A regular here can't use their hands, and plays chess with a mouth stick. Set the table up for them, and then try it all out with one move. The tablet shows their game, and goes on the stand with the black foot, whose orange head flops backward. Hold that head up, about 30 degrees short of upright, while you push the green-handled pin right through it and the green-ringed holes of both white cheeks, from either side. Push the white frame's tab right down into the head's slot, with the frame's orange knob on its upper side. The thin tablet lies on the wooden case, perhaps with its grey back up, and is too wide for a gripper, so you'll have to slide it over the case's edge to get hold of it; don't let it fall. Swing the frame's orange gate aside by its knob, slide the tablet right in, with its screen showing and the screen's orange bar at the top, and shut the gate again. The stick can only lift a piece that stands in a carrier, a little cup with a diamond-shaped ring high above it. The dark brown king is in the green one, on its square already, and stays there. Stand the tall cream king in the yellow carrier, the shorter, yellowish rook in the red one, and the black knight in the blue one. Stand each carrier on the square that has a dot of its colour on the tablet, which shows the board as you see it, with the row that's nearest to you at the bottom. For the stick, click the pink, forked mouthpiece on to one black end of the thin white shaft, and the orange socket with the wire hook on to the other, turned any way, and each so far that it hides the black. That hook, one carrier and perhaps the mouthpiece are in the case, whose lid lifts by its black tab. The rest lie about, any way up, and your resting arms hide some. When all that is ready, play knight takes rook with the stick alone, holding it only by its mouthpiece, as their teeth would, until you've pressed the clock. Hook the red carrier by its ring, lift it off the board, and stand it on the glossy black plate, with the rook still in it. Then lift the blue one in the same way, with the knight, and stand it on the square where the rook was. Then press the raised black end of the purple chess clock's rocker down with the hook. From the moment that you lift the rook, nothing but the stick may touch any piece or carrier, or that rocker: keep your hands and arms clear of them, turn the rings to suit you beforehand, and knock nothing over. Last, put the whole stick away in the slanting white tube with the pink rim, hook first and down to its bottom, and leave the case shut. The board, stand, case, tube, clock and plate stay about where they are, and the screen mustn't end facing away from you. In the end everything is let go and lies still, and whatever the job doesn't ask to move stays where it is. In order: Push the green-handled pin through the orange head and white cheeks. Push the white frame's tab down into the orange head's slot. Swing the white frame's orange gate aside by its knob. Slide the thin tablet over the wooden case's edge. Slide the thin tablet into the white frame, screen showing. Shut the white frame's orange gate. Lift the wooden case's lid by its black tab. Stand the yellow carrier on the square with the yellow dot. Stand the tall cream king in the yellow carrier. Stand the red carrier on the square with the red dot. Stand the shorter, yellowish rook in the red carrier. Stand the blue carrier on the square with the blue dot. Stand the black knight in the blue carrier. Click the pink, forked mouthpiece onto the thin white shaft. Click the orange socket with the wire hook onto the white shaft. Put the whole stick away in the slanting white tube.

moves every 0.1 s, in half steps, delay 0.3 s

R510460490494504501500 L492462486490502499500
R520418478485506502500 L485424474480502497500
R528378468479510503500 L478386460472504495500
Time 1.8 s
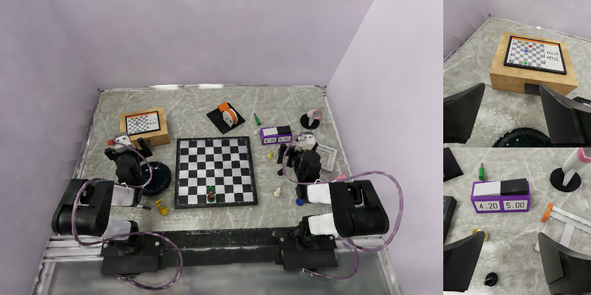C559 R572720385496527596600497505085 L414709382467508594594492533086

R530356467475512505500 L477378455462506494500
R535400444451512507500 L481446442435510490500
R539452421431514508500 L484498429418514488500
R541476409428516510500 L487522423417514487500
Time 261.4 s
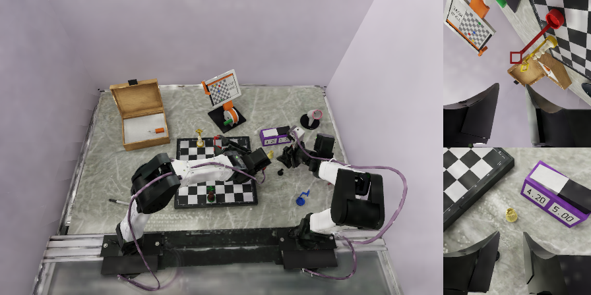C559 R561724380437548561569500572037 L503701378483549585449570449040

R497504495
R498504497
R501504497
hold
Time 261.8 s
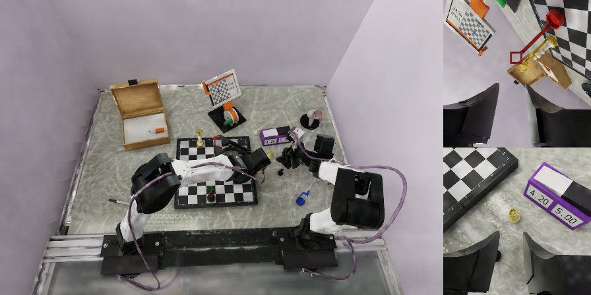C559 R560725380435546560567500574037 L503701378483549585449570449040

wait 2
R487510510498514501500
R476518518498526501500
R479516521498528501500
R482510533501526502500
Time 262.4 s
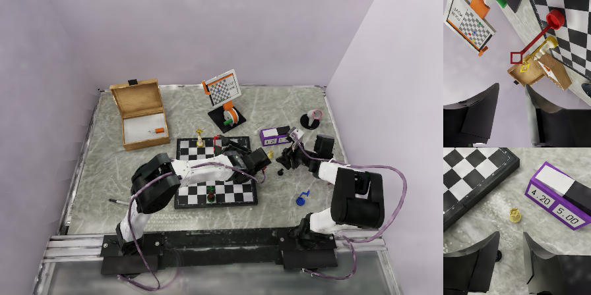C559 R560725379434546559567500574037 L503701378483549585449570450040

R494500547506524499500
R493502545506520499500
R491502537504516500500
R494496535506514499500
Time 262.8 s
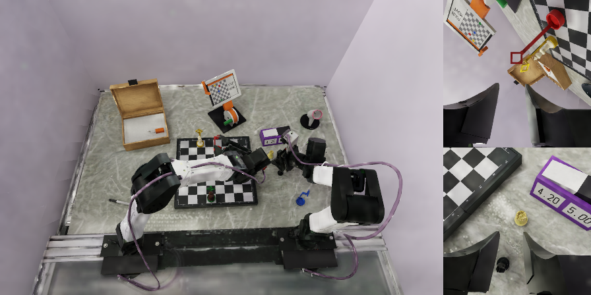C559 R556729379438548562572502569037 L503701378483549585449570450040

R496494534507512501500
R493494533507510501500
R492492534507508501500
R492492534506508499500
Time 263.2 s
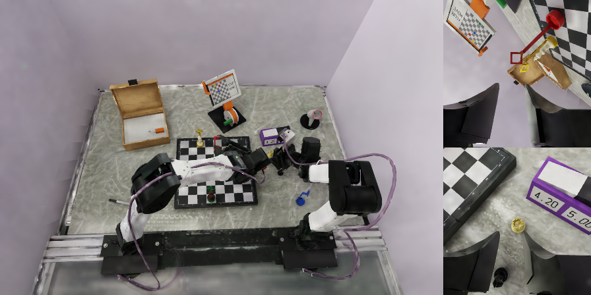C559 R554732382441548565575502566037 L503701378483550585449570449040

R494486535507508501500
R498480533509508500500
R501476534509508500500
R501474534509508500500
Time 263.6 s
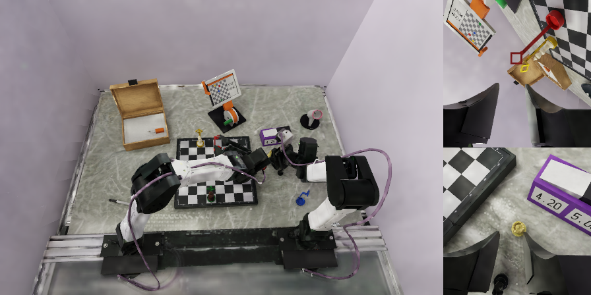C559 R553734383441549565575503566037 L503701378483550585449570449040

R500474532509506500500
R500474532509506500500
R499476528509506500500
R501484518505504502464
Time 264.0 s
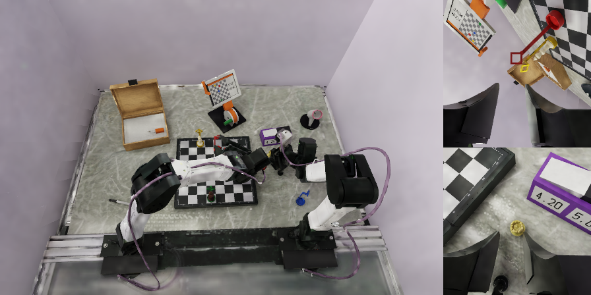C559 R553735384442549565576503565037 L503701378483550585449570449040

R501492506503502501464
R502496503500502500476
R501498502502500499486
R501498502502500499486
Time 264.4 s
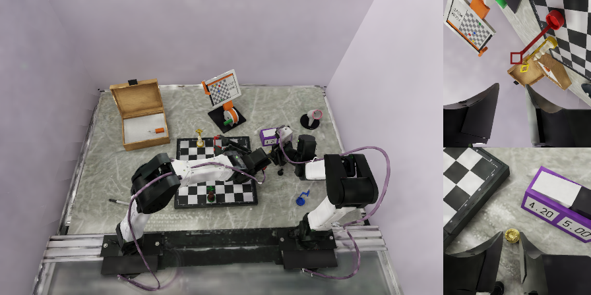C559 R553732387444547568577501564020 L503701378483550585449570449040

R500498500500500500486
hold
hold
hold
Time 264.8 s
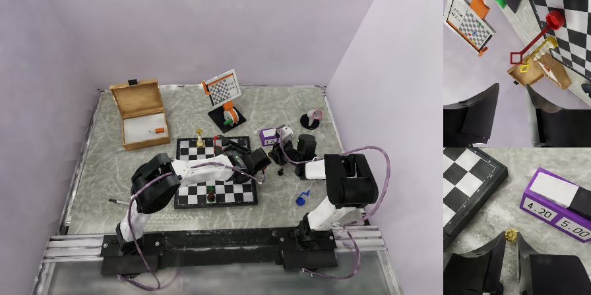C559 R553732388444547568578501563016 L503701378483550585449570449040

hold
L476498497499490489500
L450492496497478479500
L429488491496470468500
L417478487497464461500
L416474480497464458500
L420478476495464457500
R499488498 L422486475493464458500
R499476498 L422492475493464458500
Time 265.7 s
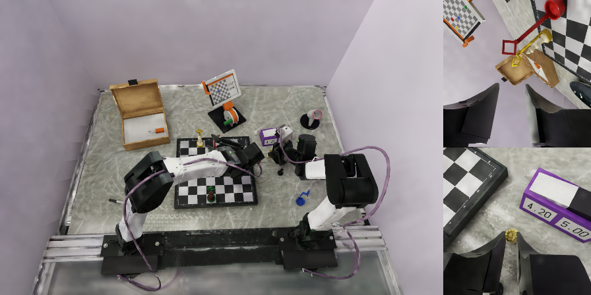C559 R553732388444547568578501563016 L494699379479553582465575443040

R494452497 L421492473494464460500
R486432496500498500490 L421492473494464460500
R459444488500496500490 L428490474495466462500
R435468481497494502490 L434492475496468463500
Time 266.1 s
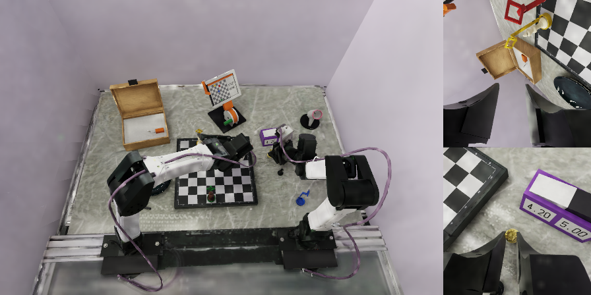C559 R553730388444547569578500563016 L483696377477558578491578439040

R431498474491494500490 L446496477495474471500
R431512474491496500490 L451500477495474471500
R433506482496500500490 L452498479495474471500
R433498487498500501490 L452500479494476473500
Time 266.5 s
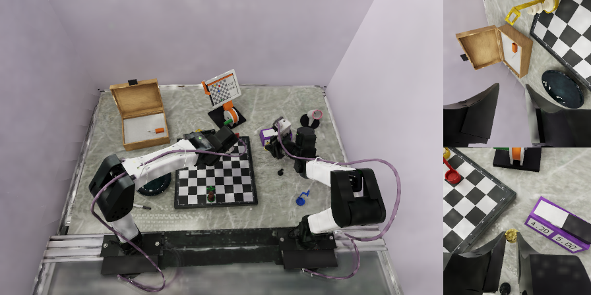C559 R545718388441543568575497566016 L472693376476563574515578439040

R426492491502500503490 L449496478496474472500
R426486498505502504490 L449496478496474472500
R429484503506502506490 L453498478497476474500
R424486503506502506490 L452498479497474474500
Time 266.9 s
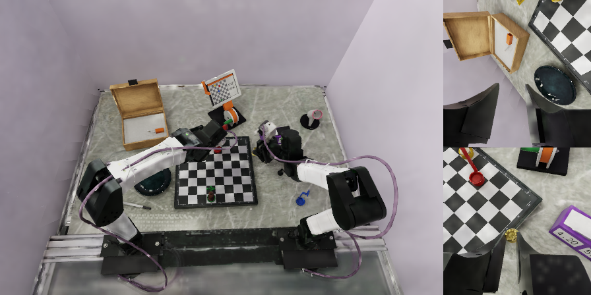C559 R533720383437546563571500571016 L464691374476567571532574441040

R424492503506502506490 L453498478496474472500
R429496503506502506490 L457498480497476474500
R424500512506502506490 L449496478497474470500
R422504525506502506490 L445496475498470467500
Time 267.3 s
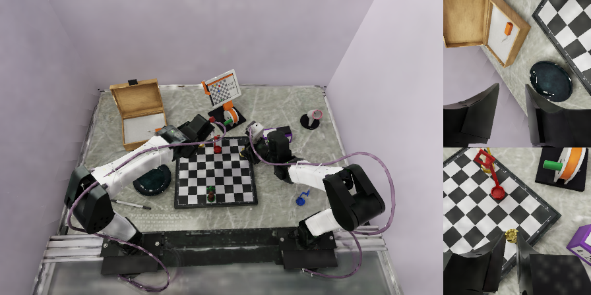C559 R520717380434543562568500573016 L457690373476569568547570446040

R441504530506504506490 L459498479497476474500
R454512537505506504490 L456498479498474471500
R466516542505506504490 L456500479497474470500
R475512537505506504490 L446500477496470468500
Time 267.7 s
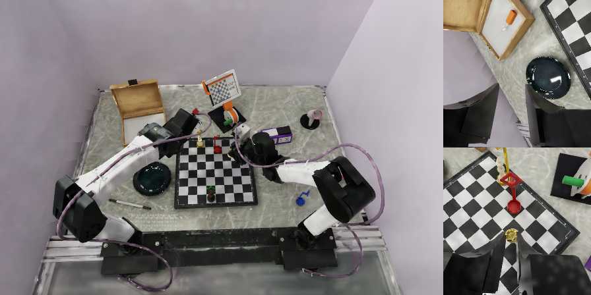C559 R507717380431542560566500575016 L448687372477572566563563454040

R484510525504504503490 L449496478498472467500
R495502512 L463498479498476471500
R496498509 L482506485496486480500
R496500509 L490508485495488482500
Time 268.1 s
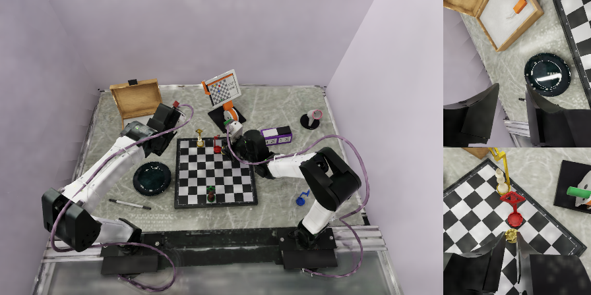C559 R502719384432541561567501575016 L439685370477574563577554465040

R496500509 L490510487494490485500
R495500507 L486506487496490484500
R498504505 L486502487497490486500
R499504503 L486502487498490485500
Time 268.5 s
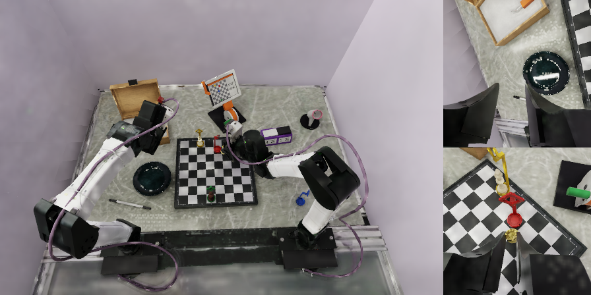C559 R502719385432540561567500574016 L434685369479576562584546472040

L489504488497490486500
L489504488497490486500
L494506490496492489500
L502506492497496490500
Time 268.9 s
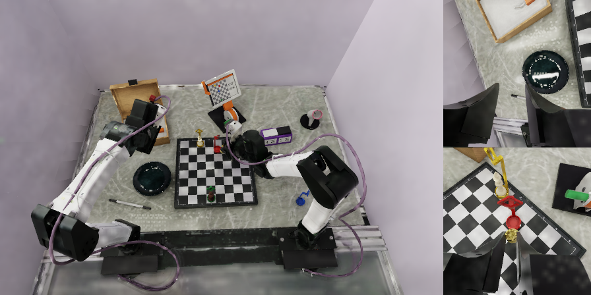C559 R502719386432539562567500574016 L431684368480577561587542476040

L507504492496498493500
L508504493497498495500
L505504493
L504502495
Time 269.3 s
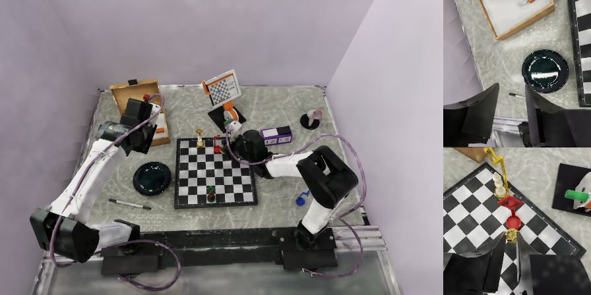C559 R502719386432539562568500574016 L429684368481578560590539479040

L504502495
L503502498
hold
hold
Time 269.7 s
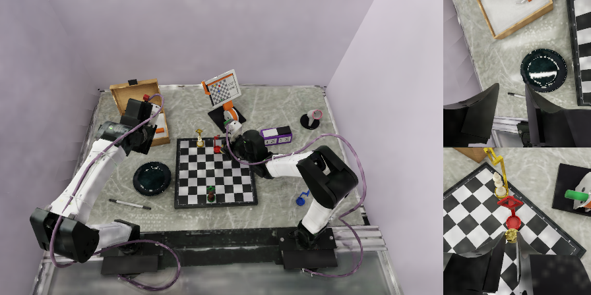C559 R502719386432539562568500574016 L429684367481578559590537479040

hold
hold
R492502507498500501490
R484502513496498500490
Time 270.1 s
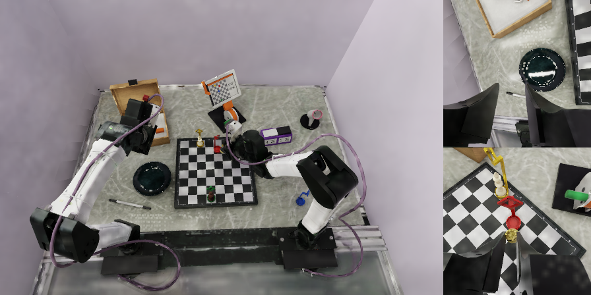C559 R502719386432539562568500574016 L430685367482579559591536480040

R480504518
R481506515494498501490
R487510510493498499490
R491512505490498499490
R492512507490498499490
R492510507492498498490
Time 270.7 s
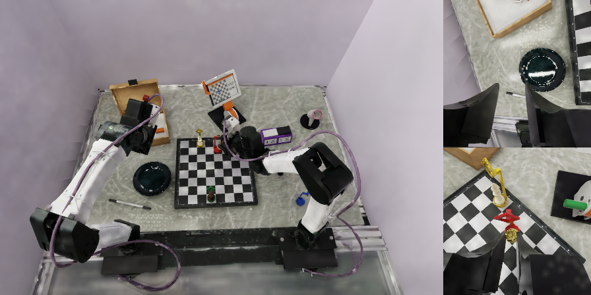C559 R499718390432538563568501574016 L430685367482579559591536480040

R495512507492498498490
R498514501492498498490
R503512496493498499490
R503510494495498498490
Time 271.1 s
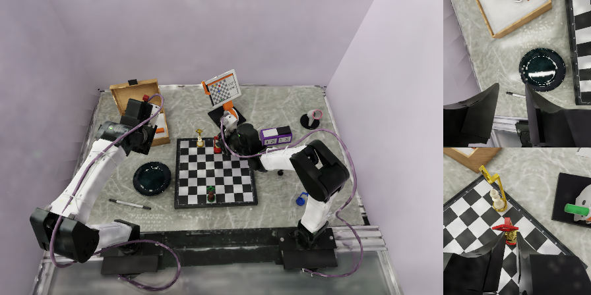C559 R497718392432539562568502573016 L430685367482579559591536480040

R504508495
R503510494
R504510495
R504508495
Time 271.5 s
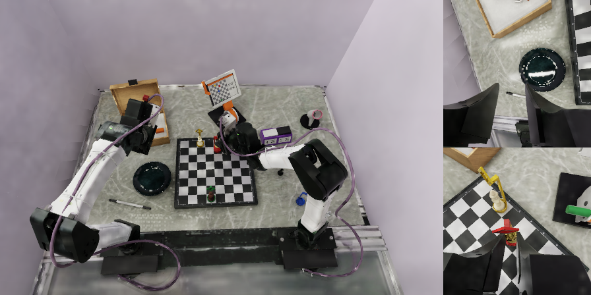C559 R496719392432539561568503574016 L430685367482579559591536480040

R504506495
R502504495
R501502497
hold
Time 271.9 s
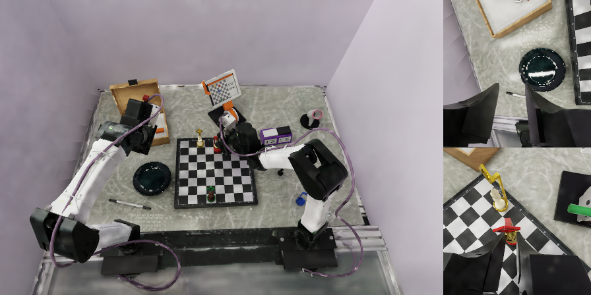C559 R496720391431541560567503574016 L430685367482579559591536480040

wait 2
R500506500500496500490
R498512501501490497490
R498518501501486497490
R497522504502482495490
R496520505501484493490
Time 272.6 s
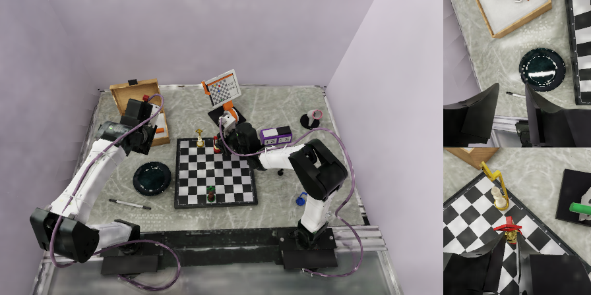C559 R496720391431541559566504575016 L430685367482579559591536480040

R492512507502486492490
R491508505502490492490
R491512500500492491490
R491516500499494489490
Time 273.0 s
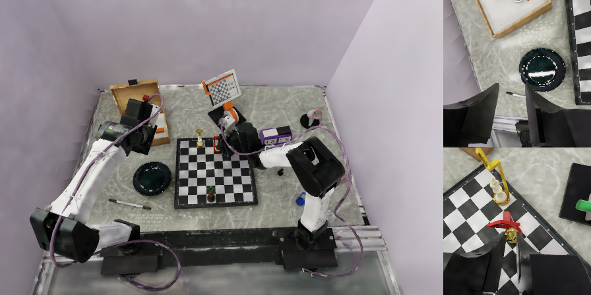C559 R496724391428544554562505578016 L430685367482579559591536480040

R491516500499494489490
R494512501500496491490
R496506500501496493490
R496504500502496495490
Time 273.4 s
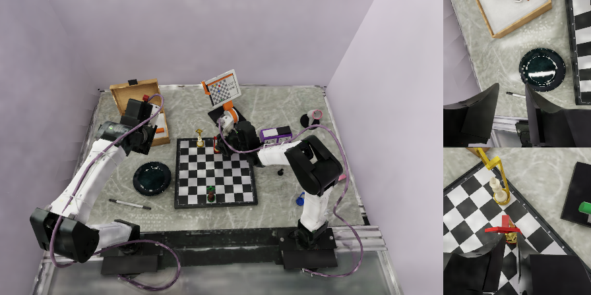C559 R496725391428547552561505579016 L430685367482579559591536480040

R496504500502496495490
R496504500
R496504500
R497504499
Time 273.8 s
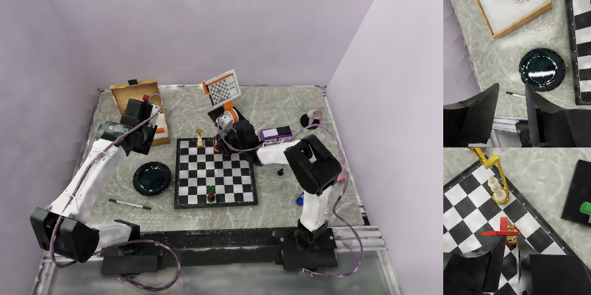C559 R496726392429548551561505579016 L430685367482579559591536480040

R496504497
R498504497
R498504497
R499504498
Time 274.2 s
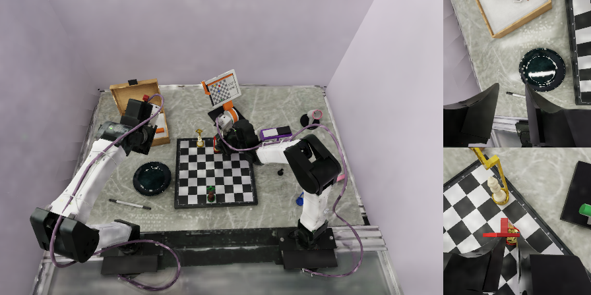C559 R495726392429549551560503580016 L430685367482579559591536480040

R501504497
R501504497
R501504497498500501517
R501504497498500501517
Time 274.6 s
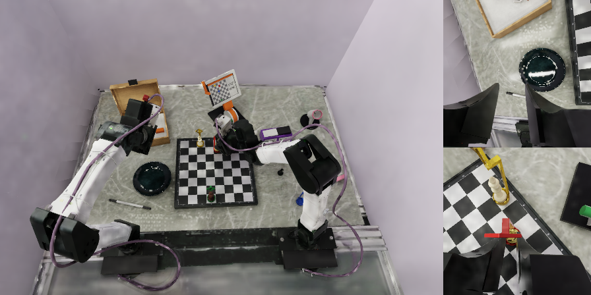C559 R495726392429549551559502581016 L430685367482579559591536480040

R501504497498500501516
hold
R500494500
R500494500
R500494500
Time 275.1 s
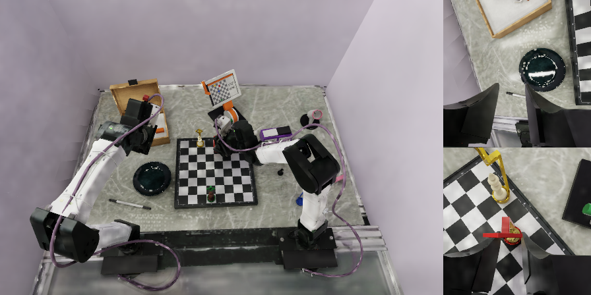C559 R495727392429550550559503581032 L430685367482579559591536480040

R500494500
R500494500
R501494502
R501494502
R501494502
R501494502
R501494502
R501496502
R501496502
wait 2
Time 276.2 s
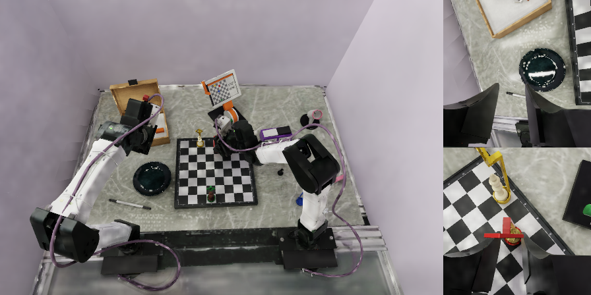C559 R495727392429550550559503581032 L430685367482579559591536480040

R517488493 L528506493499510498500
R529478486500502500500 L559512488497522495500
R539468480 L580518483496528493500
R543454478 L594526480495534491500
R547454474502502499500 L594532475492532490500
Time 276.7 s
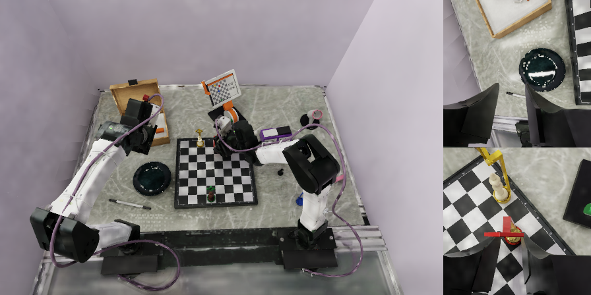C559 R496727391429550550559503581032 L431685367483579559591536478040

R549466468 L587538475490530490500
R559474467493508492500 L587544472488530491500
R571478472490516490500 L589548471485530490500
R579482477487522489500 L587548472486530492500
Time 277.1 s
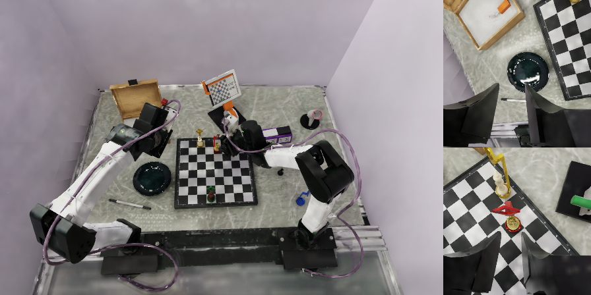C559 R501720388428546552560503580032 L444685365495578562586535463040

R589482478486528487500 L591546470487530489500
R594486480483534486500 L591546470488530491500
R593492478481534486500 L586544470488530491500
R597494476479536487500 L590544468488532491494
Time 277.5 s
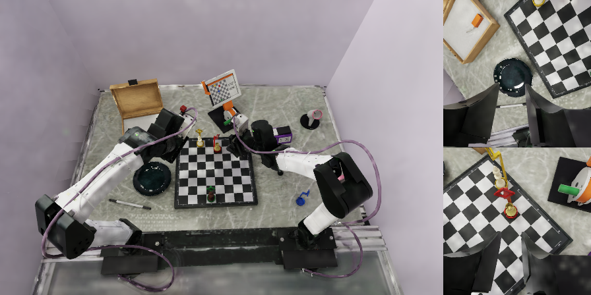C559 R510713384431547556564503577032 L457688363508580559580531448040

R600496474478536485500 L590544468488532491494
R598498475478536485500 L586542470488532491495
R599496472478536485500 L588542469489534492500
R599494472476536486500 L589540471489536492500
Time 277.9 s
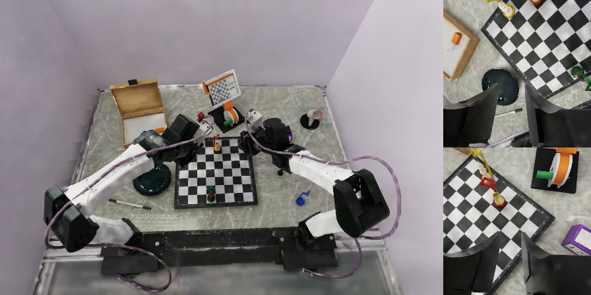C559 R521706383441550563575504566032 L471691361519581556572527436037

R596490474479536487500 L589536471491536491500
R595480477480536488500 L594532471490536490500
R595468482483536489500 L596524472491536489500
R590462484483534491500 L596518474493536488500
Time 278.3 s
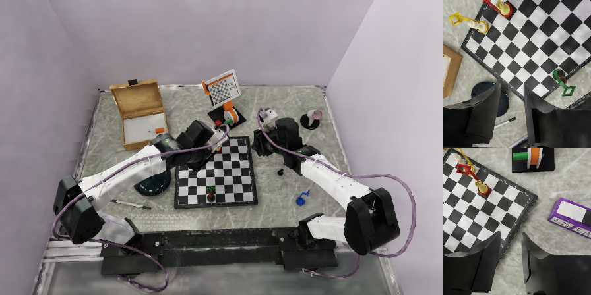C559 R535703380454556568585505553032 L483696358529582549562523425034

R593460483483534491500 L598514475494538485494
R592462476483534491500 L600514474494538485494
R589466476483532489500 L597514473492538486495
R588464474483534489500 L601514471492538486500
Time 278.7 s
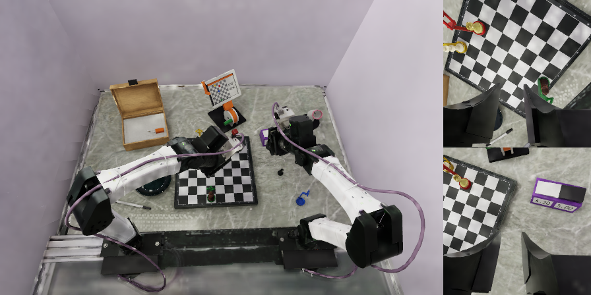C559 R548699378467562571592506538032 L496701355538583541550519415033

R590464473482534492500 L600514470492540486500
R588466474482532492500 L595512470493538488500
R592464472482534492500 L596514467492540486500
R591462470482532492500 L598514466492540486500
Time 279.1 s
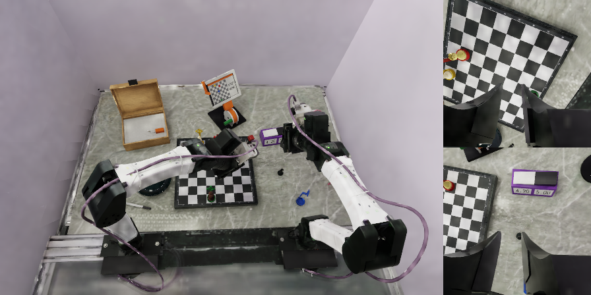C559 R561693376479566572597505523032 L509704353547582532537515408028

R585464471482530492500 L593514466492540486500
R588466469480530493500 L597514464490540487500
R587470468477530492500 L596512463490542487500
R584474470477528492500 L593512462490540487500
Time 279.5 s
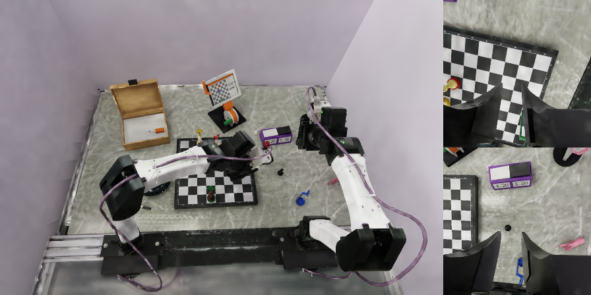C559 R574687374493569572600505505032 L523707351555581522522512403028

R558488477480518493500 L592514460490542487500
R532500480483508494500 L593516457490544487500
R515506485485502494500 L589514458490542487500
R508506489487498493500 L588516456489542488500
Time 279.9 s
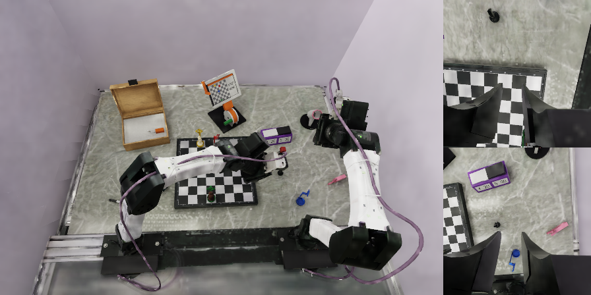C559 R587681372505572569599504488032 L536710349561578511506510401028

R510502492490498494500 L584516453488542491500
R509500495490498494500 L579514456488540491500
R508500498493500495500 L549514457486532496500
R505500497495500496500 L532518455487530501500
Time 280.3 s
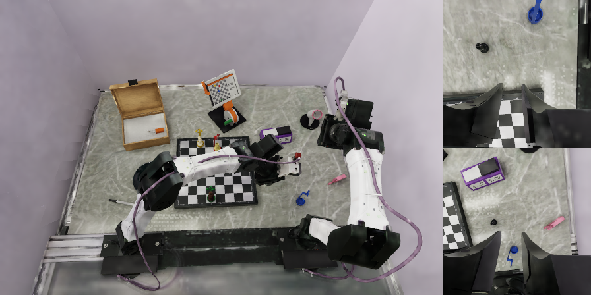C559 R589681370507574567599504485032 L551713347566575500491509401028

R504502495 L524514457487526501500
L528512459487526501500
L522516458488524502500
L515518457486522503500
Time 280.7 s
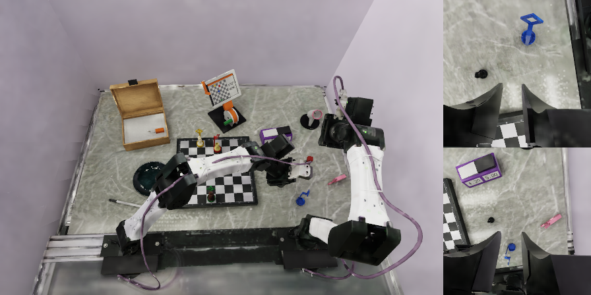C559 R590681370508576564599501486032 L561714345569572492479509403028

L509518458487520505500
L505514460487518505500
L506512462488516502500
L506512462488516502500
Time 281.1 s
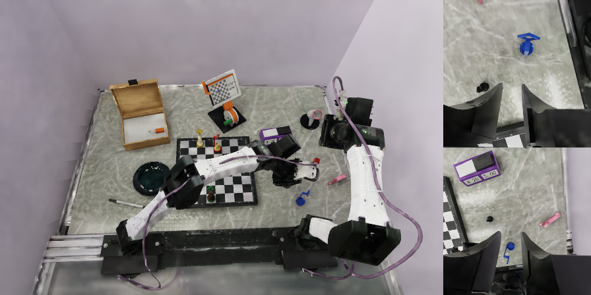C559 R590681369509577563599501486032 L567715344570570486472509404028

L505514463487516505500
L501512465489514504500
L495512466487512505500
L486512467488510507500
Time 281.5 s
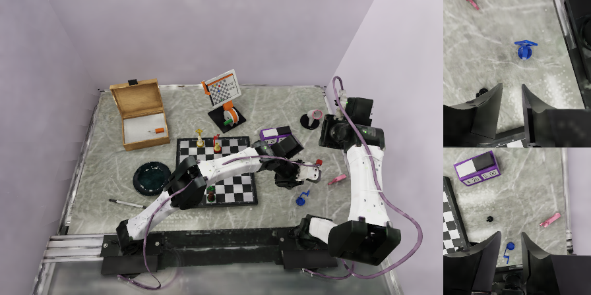C559 R590681369509577563599501486032 L569716344570570483468509406028

L486510467488510507500
L489510467487508505500
L490510469489508504500
L492508473489508504500
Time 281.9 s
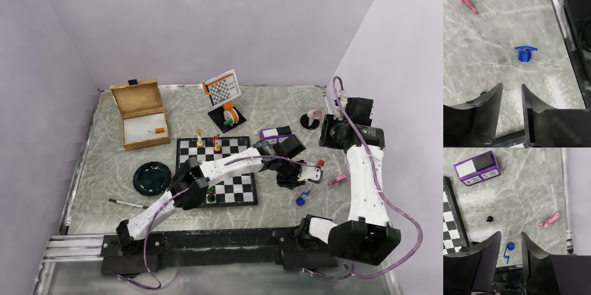C559 R590681369509577563599501486032 L570716343569570482467509406028

L490508478491506505500
L491510484493504504500
L494506494
L497506499
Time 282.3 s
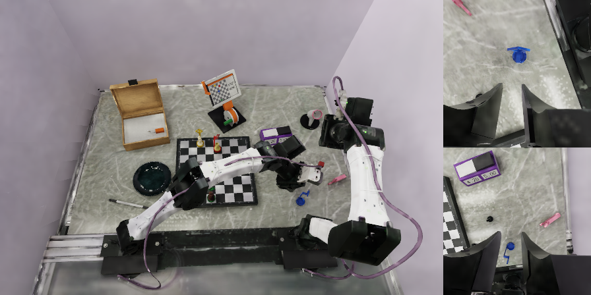C559 R590681369509577563599501486032 L570716341568569478464505407028

L497506504
L499504503
L500502504
L500500504
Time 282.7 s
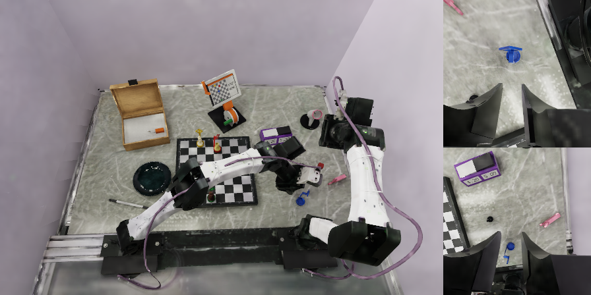C559 R590681369509577564599501486032 L569717339567570475463502407028

L500500504
L500500504
L500500504
L500500504
L502498503
L502498503
L504496503
L502496503
L520510498
